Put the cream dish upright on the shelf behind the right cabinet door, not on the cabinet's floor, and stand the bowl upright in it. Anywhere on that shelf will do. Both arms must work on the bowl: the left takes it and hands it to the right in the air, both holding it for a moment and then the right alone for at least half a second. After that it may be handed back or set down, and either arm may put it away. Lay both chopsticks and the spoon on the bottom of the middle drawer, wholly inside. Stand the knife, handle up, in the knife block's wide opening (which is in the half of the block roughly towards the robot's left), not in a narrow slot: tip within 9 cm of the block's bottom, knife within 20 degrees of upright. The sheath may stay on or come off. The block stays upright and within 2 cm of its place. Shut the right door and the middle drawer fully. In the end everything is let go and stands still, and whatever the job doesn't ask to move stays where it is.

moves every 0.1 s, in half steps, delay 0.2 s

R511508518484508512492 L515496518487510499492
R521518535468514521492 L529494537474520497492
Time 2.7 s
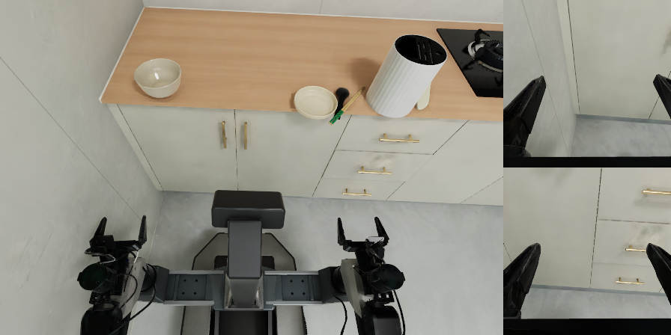C558 R584685323499499600600497501106 L415684322493501600600501507106

R534536561449526529484 L548492566460530493484
R535546575439528534488 L561494583452538491487
R550562590436540540480 L566500602449536492480
R559572603436548544485 L582502611454540492485
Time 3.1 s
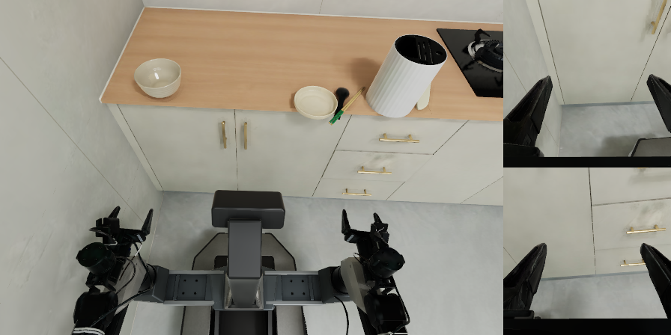C558 R588687330507517598599512491092 L422683330510520598599497490090

R577592615438556552478 L601512613463538497479
R595610628441562559485 L610518611469532501486
R616626635450566568479 L625520603478526506481
R630640643458568578486 L625516603488516509487
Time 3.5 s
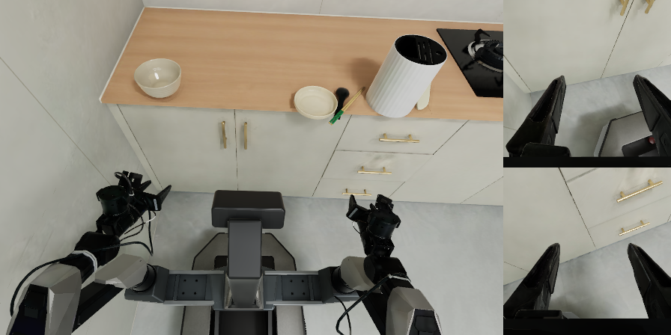C558 R597695346521547586587530462062 L441684354536546581593486466061

R644652644470566582484 L632516596497512510486
R654660645479564585491 L631518593500506509492
R658670643490558586493 L632520591504498509494
R660674639499554587500 L631520593509492508500
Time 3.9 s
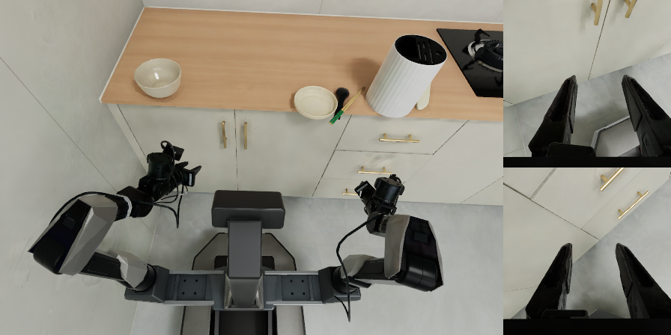C558 R609705362523562575566547441043 L462686371538552576592489462044

R652676633507546585500 L631526593515490506500
R644674628513540579500 L627532595516486504500
R618664613512530564500 L607536591514488503500
R589652599511522550500 L590536585513490501500
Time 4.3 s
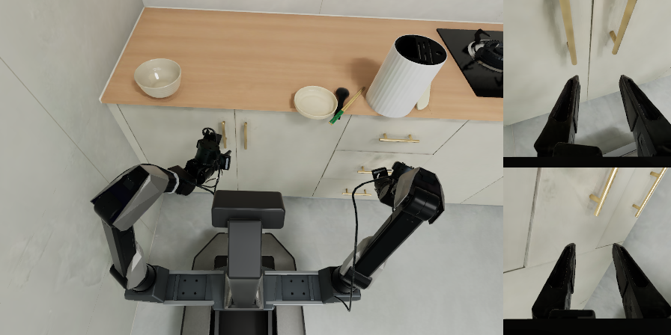C558 R628722383512567573527569432039 L485691390529548583595497469040

R551622573504512530500 L556532571507492499500
R520590550498504512500 L537524560
R505550532 L516514544
R501528526 L506508533
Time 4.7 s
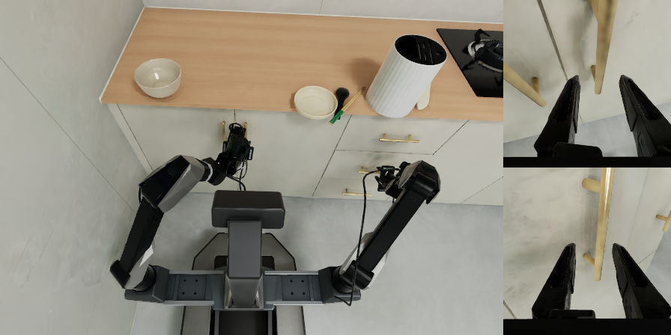C558 R643744400503564577498577436039 L500698405523543587597500474040

R497516514 L499504518
R499508506 L501498507
R497506501
L499496502
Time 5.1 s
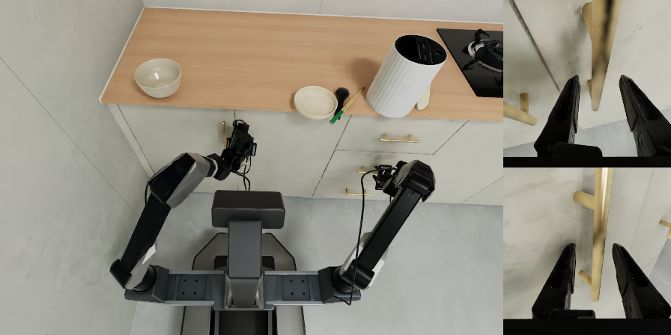C558 R643748404503564577497577436039 L502700411523543587597499475040

R500502500498500499461 L497496501502500501460
R500504500498500499461 L497496501502500501460
R500502500500500500476 L497498501502498501475
R499500502501500498491 L503500499501500498490
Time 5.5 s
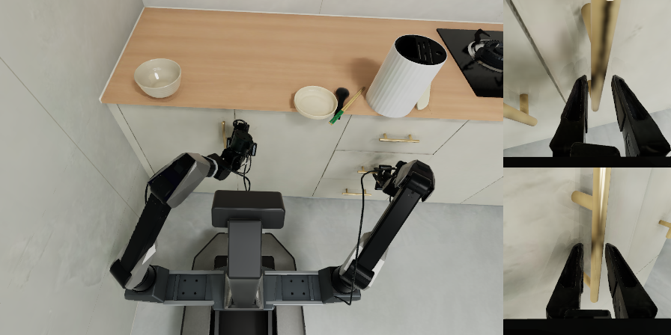C558 R643748404503564576497576436017 L502700411523543588597500475018

R499500502501500498490 L503498499501500498490
R499500502500498500490 L500498500500500500490
hold
hold
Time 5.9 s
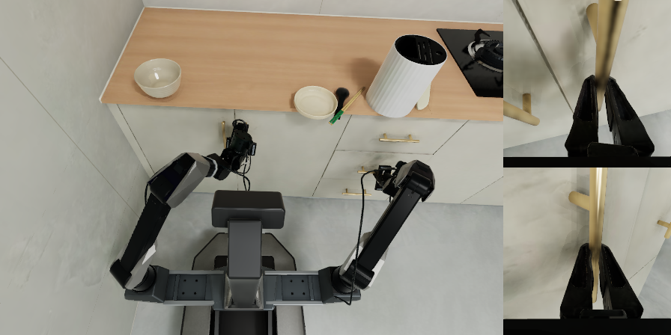C558 R643749404503565576497576435011 L502700411522543588597500476010

hold
hold
R500500488 L501500487
R498500476 L504500472
R499498453 L506500448496498502490
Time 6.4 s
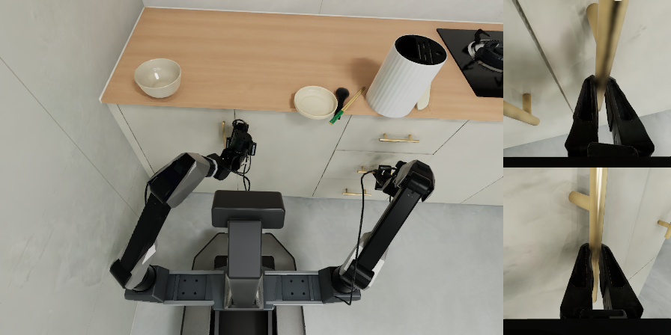C558 R643749404503565576497576435011 L502700411522543588597500476010

R493500432 L513500429494498503490
R492500408 L518500411494500503490
R493500399 L523500403494500503490
R492500392 L531500400491502504490
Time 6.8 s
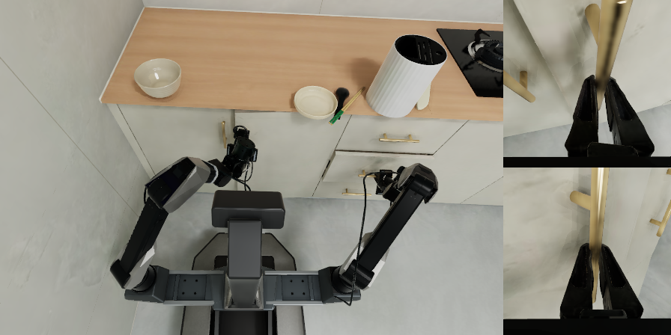C558 R643748397503563577498577437011 L503700402520544587598499479010

R493500390 L536500401491502504490
R493502390 L541500404494502503490
R493502390 L546500402494502503490
R493502390 L552500405491502504490
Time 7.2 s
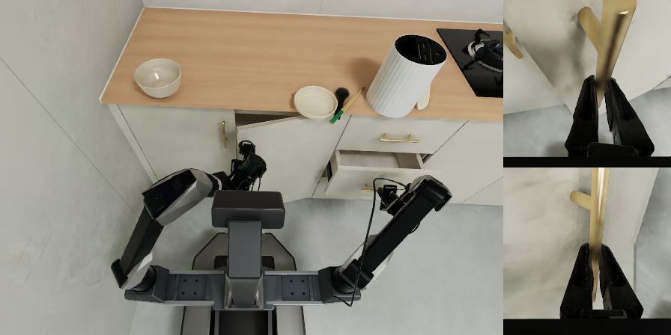C558 R642748377502563577499577437011 L508700382516549585598499482010

R494502389 L553502411491502504490
R495502391 L552498421494502503490
R494502393498504503490 L549498429496502502490
R494502405498506503490 L545498441496502502490
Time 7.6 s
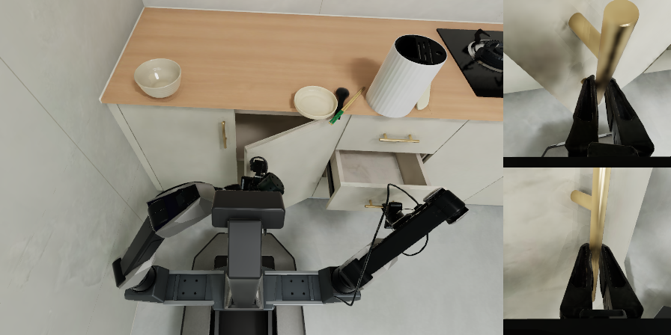C558 R642748361502563577500577437011 L516700368515554583599499483010

R496502415496506502490 L541500448496502502490
R495502435496506502490 L533500461
R497502448496506502490 L526500471497502501490
R499502469 L514498483
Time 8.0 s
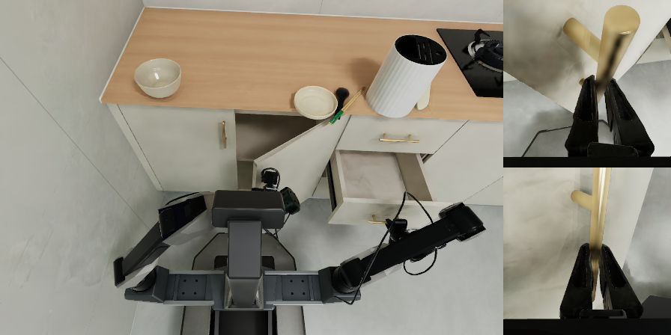C558 R641748345502563578500578437011 L523700358514556581599499484010

R498502483 L508498491
R499502490497502501518 L503500495499502502518
R499502490497502501518 L503500495499502502518
R499500490497502501515 L502498497502502501514
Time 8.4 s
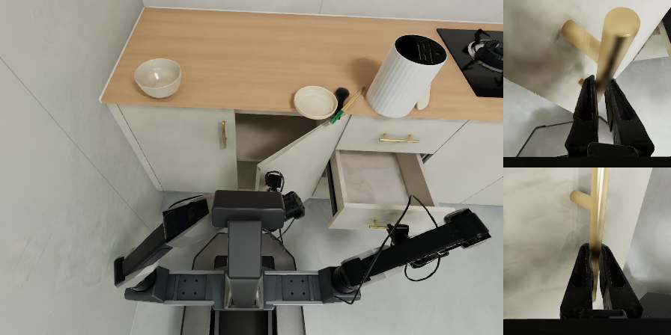C558 R641748341502563578499578437012 L525700355514557581599499484012

R499498493
R499498497
hold
hold
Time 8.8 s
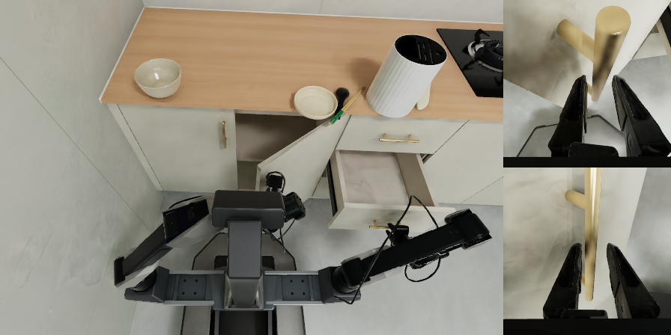C558 R641749340503564577498577436028 L526700355515557581598499482026

hold
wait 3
R500492488 L498490487
R498484478 L496482475
R502470471 L489468459495512497500
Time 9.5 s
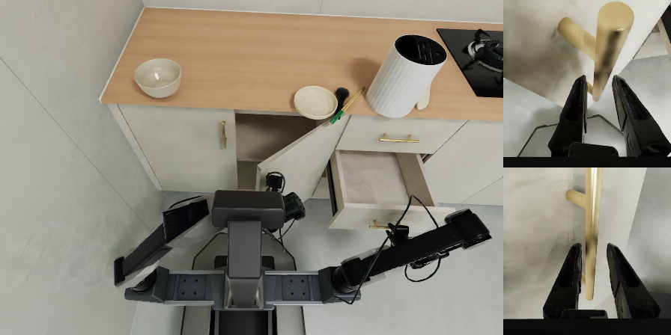C558 R641749340502564577498577436028 L525700354514557581598500482026

R503460470 L482458455490522497500
R498438478504496493500 L460436461489540496500
R495418488504492489500 L450422467488556493500
R483390509505484482500 L433394488495558493500
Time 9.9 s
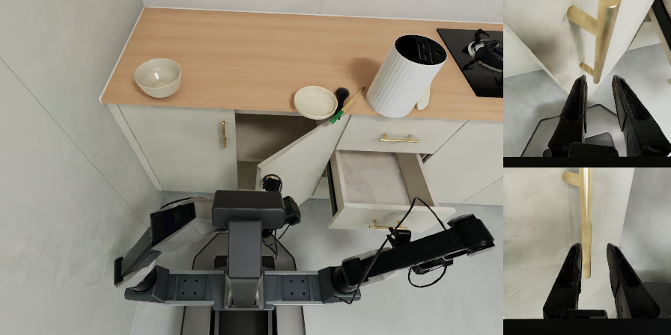C558 R638744334500565576497576435028 L523695347524561575595500470026

R475370525507478476500 L426376509504556493500
R465358542509472468500 L438364529516550495500
R459356552511466465500 L448360544528542500500
R451360562509460464500 L466360552536536505500
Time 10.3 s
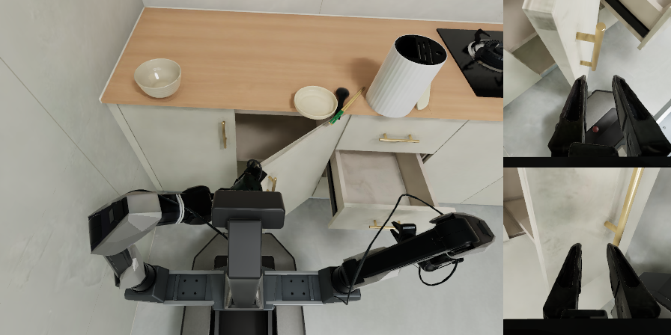C558 R633725335497564577508577437028 L513675343555562556572499431027

R450364568509458464500 L476358558541532505500
R444370574510456462500 L486374552537526503500
R439374578509454464500 L491394548534518501500
R433376582508454465500 L495444529518508501500
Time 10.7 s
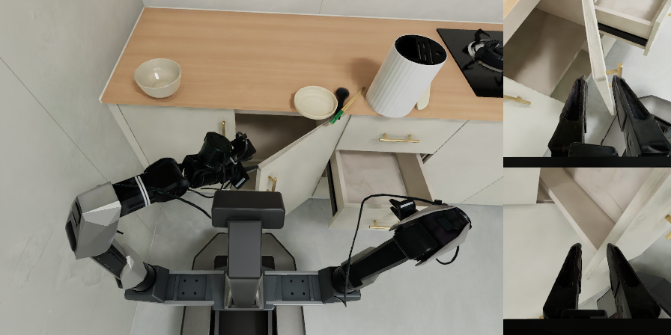C558 R623701346489562578539575446028 L507649351568551553549522416027

R432378583510456466500 L497480514
R428384586512458470500 L498500503
R426388587512460470500 L500500504
R423394587513462473500
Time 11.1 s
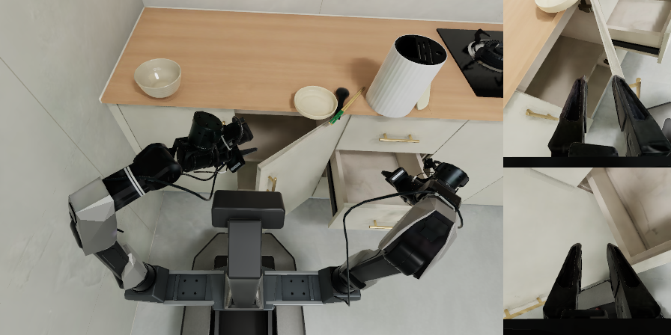C558 R611679360481562576567565464028 L507639355571545554544532416027

R422402589512466475500
R419412594513470477500
R415416597513472477500
R415428601513476477500
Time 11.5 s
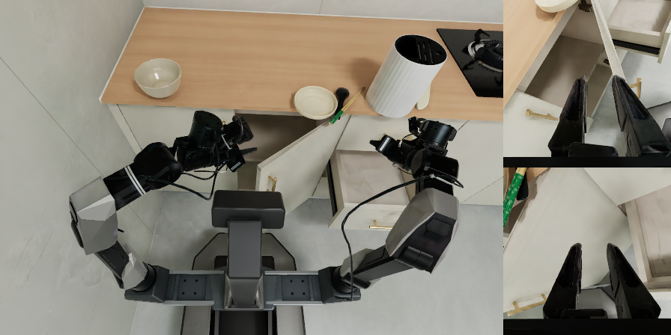C558 R597658376476560576585551486028 L506639356571545554544532416027

R413436605515478478500
R423458592512482484500
R433474582510486487500
R461492549505492491500
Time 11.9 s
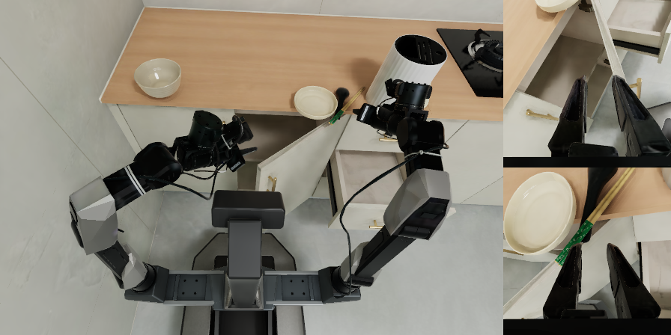C558 R582643393475556579593538502028 L506639356571545554544532416027

R479502525
R493506508
R496500502
R496498502
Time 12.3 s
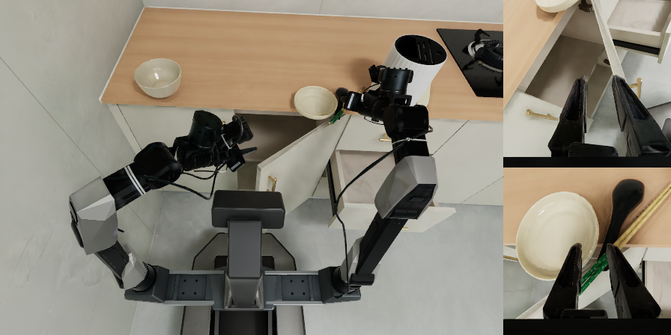C558 R576642401475556579594533507028 L506639356571545554544532416027

R496498502
R496498502
hold
hold
hold
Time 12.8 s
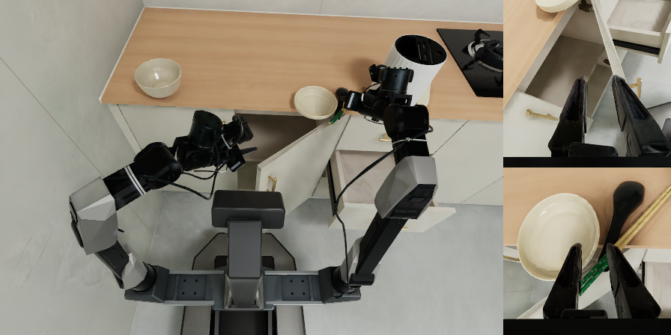C558 R576641401475555580594533507028 L506639356571545554544532416027

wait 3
R499504513503488502500
R498508529507476504500
R503518548512468507500
R508524560514464508500
R504534562510468506500
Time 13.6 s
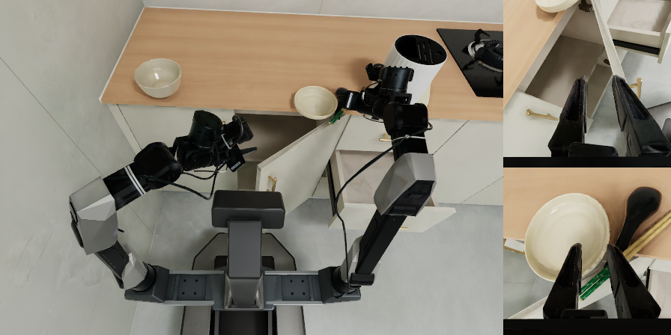C558 R573641404463551577592534522028 L506639356571545554544532416027

R499538562507472504500
R488542553502482501500
R483546546497492498500
R479542534493496496500
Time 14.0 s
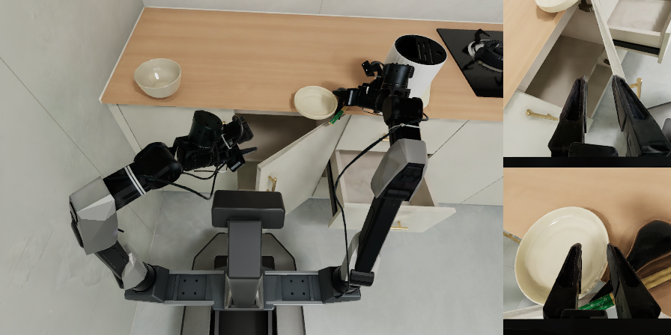C558 R572645414444543571583533545028 L506639356571545554544532416027

R475534525495498497500
R480526519497500498500
R485522510
R493512505
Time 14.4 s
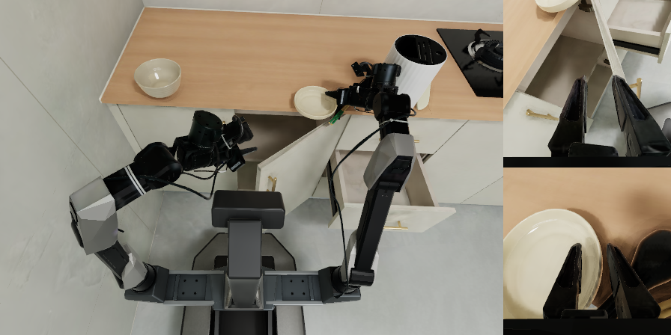C558 R569652420444547568583533546028 L506639356571545554544532416027

R497506501
hold
hold
R500498500498500499472
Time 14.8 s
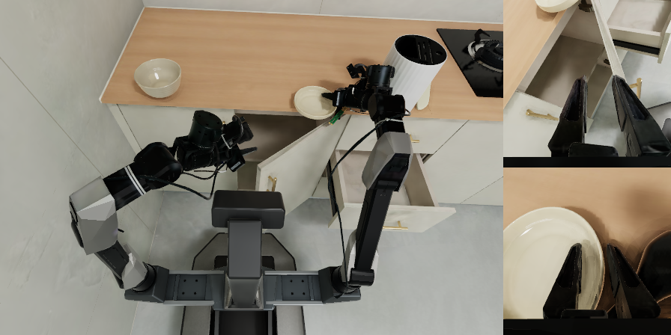C558 R567655421444548568583533546028 L506639356571545554544532416027

R502498501498500499472
R499498502500500500485
R502502501500500500491
R500500500500500500491
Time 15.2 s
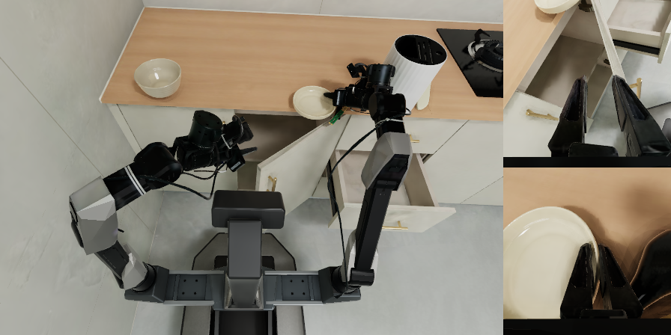C558 R567654421444548567583533545010 L506639356571545554544532416027

R501502498498500499491
hold
hold
hold
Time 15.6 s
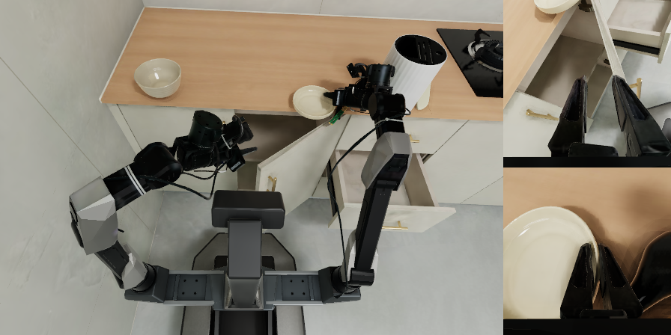C558 R567655421444548567583533545010 L506639356571545554544532416027

hold
R500490496502500501491
R498482492503500502491
R492472482502502504491
R488460472504504505491
R464450461502504505491
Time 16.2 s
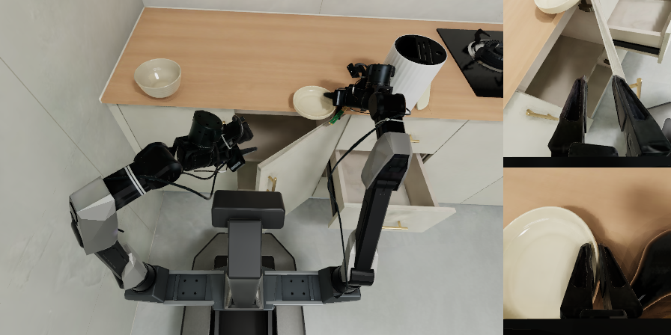C558 R567654421444548567583533545010 L506639356571545554544532416027

R445448451499506506491
R414460444499502506492
R397470439498500503492
R380482436501494503492
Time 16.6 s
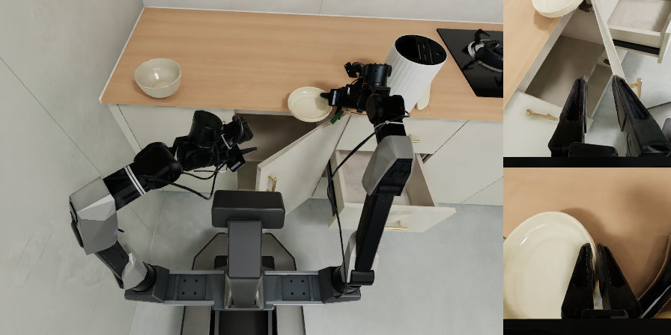C558 R559650414447549569584537539009 L506639356571545554544532416027

R374488438503490502492
R375492433505488503492
R376498432503488502492
R380498427502490504492
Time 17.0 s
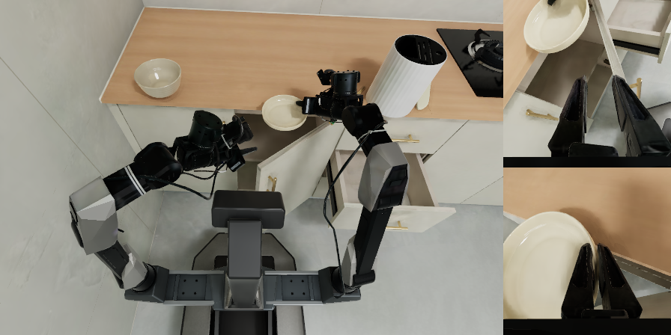C558 R539651405445551566584538540009 L506639356571545554544532416027

R383496427504490505492
R404496434504492505492
R420496443504494505492
R457490466504496505492
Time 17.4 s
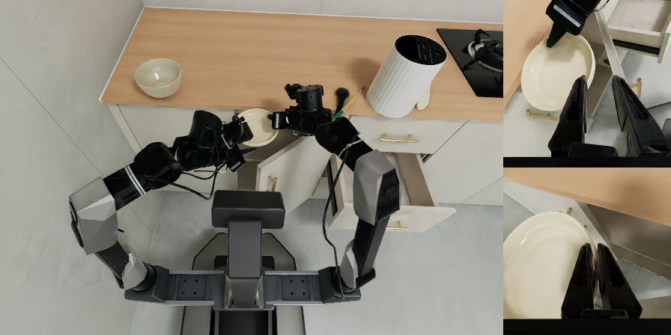C558 R517654393442552563582538544009 L506639356571545554544532416027

R481484485504496505492
R498480496504500505492
R502480501504502505492
R502480501504500505492
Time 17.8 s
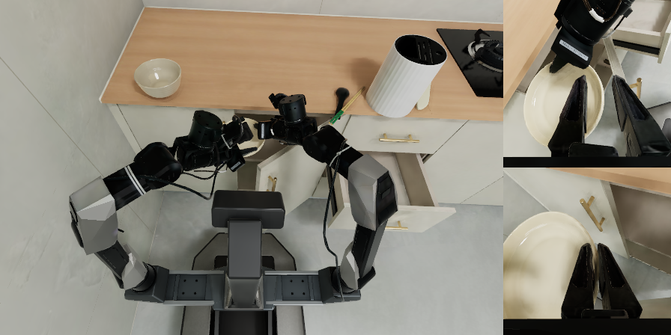C558 R508656387440552561580537546009 L506639356571545554544532416027

R501480498504500505492
R500482500504500505492
R502488501
R502496501
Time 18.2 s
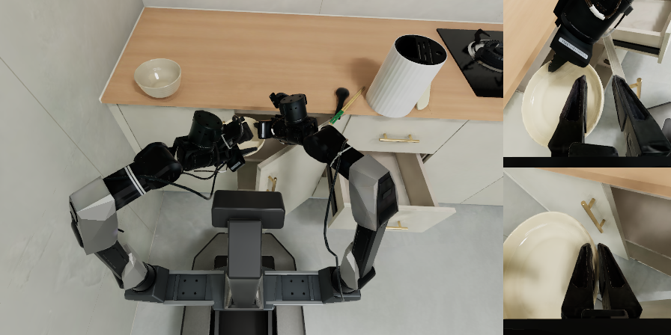C558 R508654387440550562580538547009 L506639356571545554544532416027

hold
hold
L502510504503500499500
L505520507
L506538513504500498500
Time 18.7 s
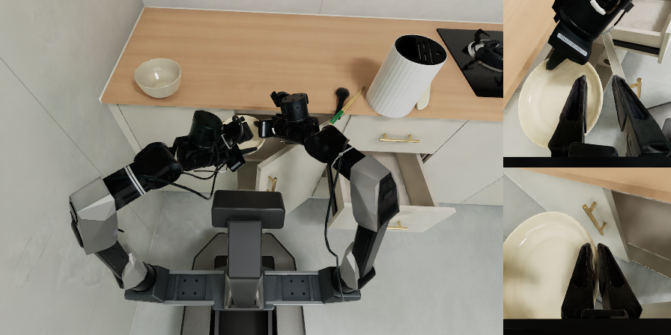C558 R508653387439549563580538547009 L507639356571545555544532416027

L506546517505500496500
L506552517
L508548518502500497500
L511540518
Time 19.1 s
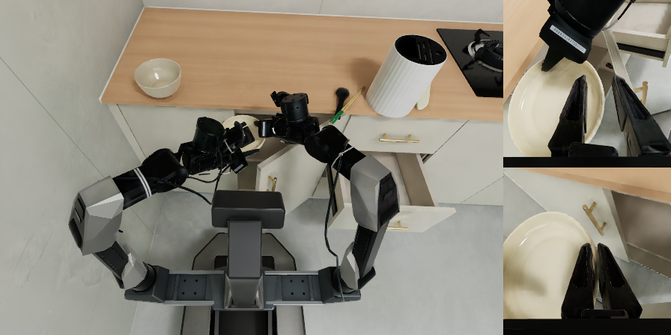C558 R509653387439549563580538547009 L508645359572542556545533417027

L511542518
L510532515
L507522511
L504512505
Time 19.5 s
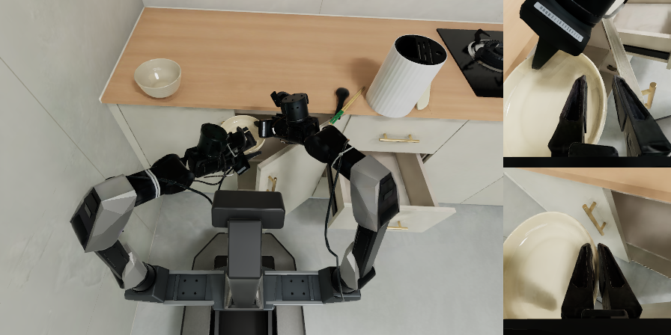C558 R509653387439549563580538547009 L510652362573539556546533418027

L502506501
hold
hold
L500502500502500501473
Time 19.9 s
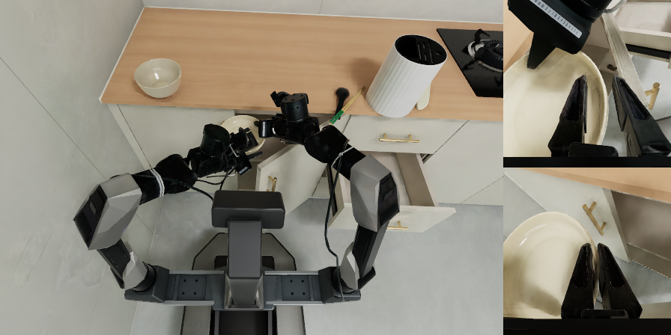C558 R509653387439549563580538547009 L511654363573540556546533417027

L500502500502500501473
L500502500500500500486
L500500500500500500490
L500500500500500500490
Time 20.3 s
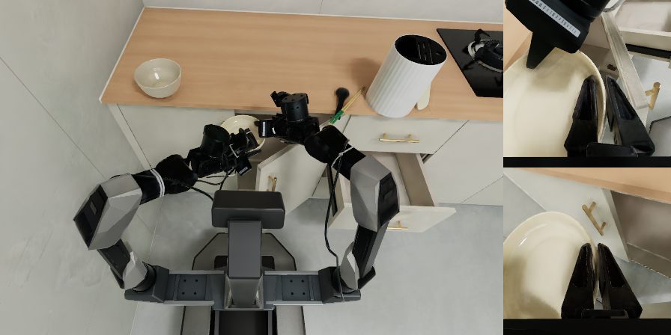C558 R509653387440549563580538547009 L511654363573539556545534418011

L500500500500500500490
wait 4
R498500499500500500520
R498500499500500500520
R500502500498500499515
R502510501 L502490501
R500512500 L500484500505500496491
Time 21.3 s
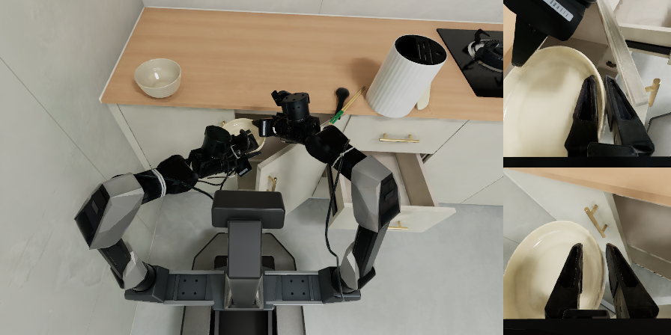C558 R508652387439547563579539548027 L511656363572542555545533417010

R500510500 L500486500504500498492
R500508500 L500492500503500499492
R506496497
R515484495
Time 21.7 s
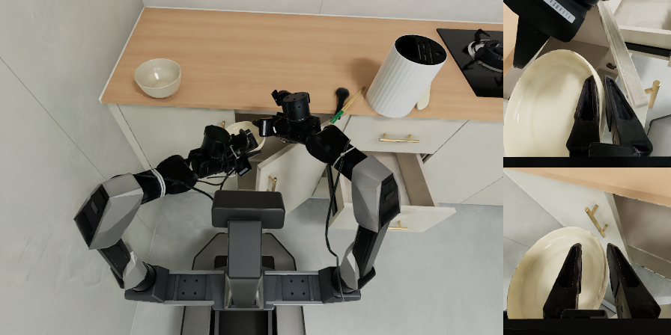C558 R509651386439548563579539548028 L511655363573540556545533417009

R521462491503498499500
R528450491506498497500
R531436490510494494500
R528434491511488493500
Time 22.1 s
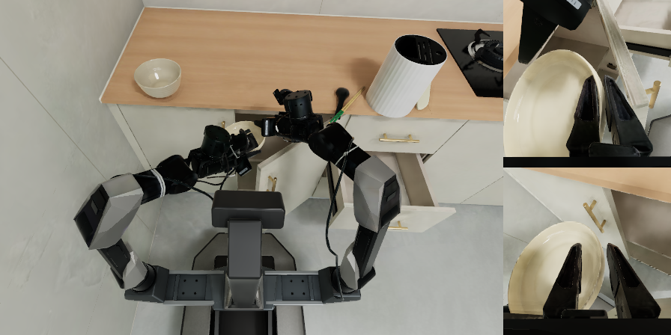C558 R511650385439551561580538547028 L511655363572540556545534417009

R523442497511488493506
R517456503511492493506
R509482505506496494500
R504496505
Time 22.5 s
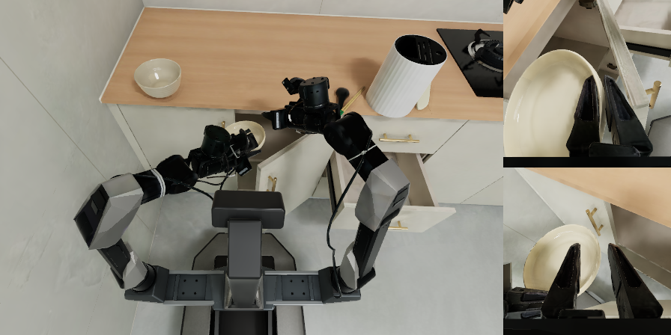C558 R516638383437549561577530556031 L511655363572540556545534417009

R501502503
hold
hold
hold
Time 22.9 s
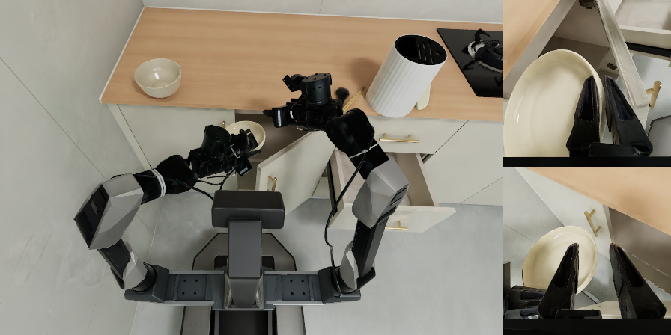C558 R516637383438549561577528557033 L511655363572540556545534417009

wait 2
L501526514505512507492
L503550531511522518492
L503586555509528521492
L508606567506532522492
L516610581502526513492
L524602587499522506492
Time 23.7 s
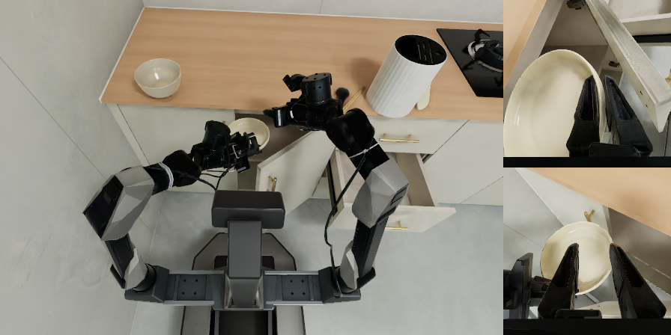C558 R516636383438549561577527557033 L514667371579544543521546414009

L533588592502512501492
L538584595
L540584592501494498492
L536584590503488499492
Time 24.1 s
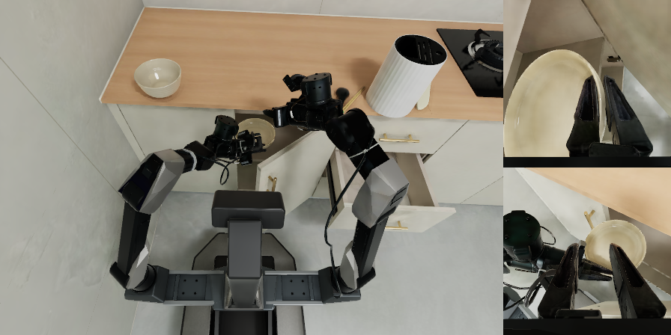C558 R516637383438549561577527557033 L519683385581546536512547413009

L528590587502482501492
L522592584500478500492
L512598580500474500492
L504600578500470500492
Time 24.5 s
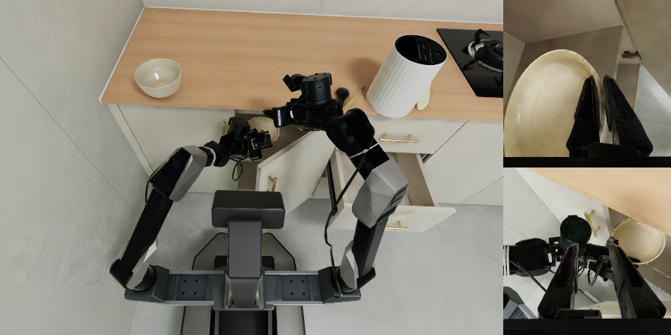C558 R516637383438549561577527557033 L526699403578545544520549415009

L493606577497470501492
L486608573498470499492
L474608570500468500492
L467608566500470500492
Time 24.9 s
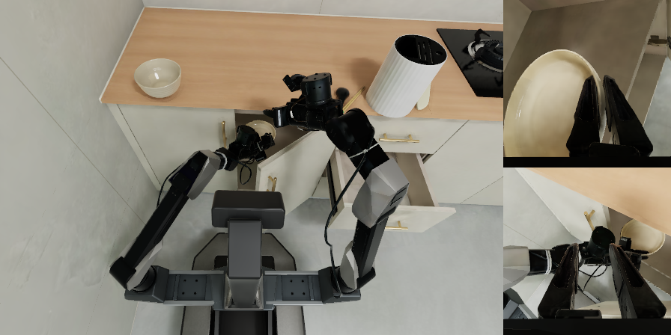C558 R516637383438549561577527557033 L526719418567545559537549421009

L468598553498476499492
L468590544499480497492
L478566527501488498492
L487548515501494498492
